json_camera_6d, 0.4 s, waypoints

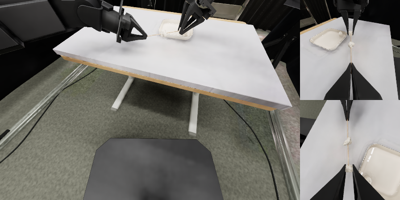R 118 -260 352, -48 51 71, -13 -85 52, 16. L -23 -233 346, 88 10 47, 17 85 -50, 1. Base. Camera 226, 1 -51 -86
{"right": {"position": [0.118, -0.260, 0.352], "rotation": [-0.865, -0.154, -0.477, -0.134, -0.846, 0.516], "gripper": 0.016}, "left": {"position": [-0.023, -0.233, 0.346], "rotation": [0.447, -0.519, -0.729, 0.168, 0.849, -0.502], "gripper": 0.001}, "base": [0.000, 0.000, 0.000]}

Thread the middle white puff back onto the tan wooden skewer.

{"right": {"position": [0.099, -0.256, 0.352], "rotation": [-0.863, -0.140, -0.485, -0.148, -0.849, 0.507], "gripper": 0.014}, "left": {"position": [-0.019, -0.232, 0.344], "rotation": [0.448, -0.516, -0.730, 0.159, 0.849, -0.503], "gripper": 0.000}, "base": [0.000, 0.000, 0.000]}
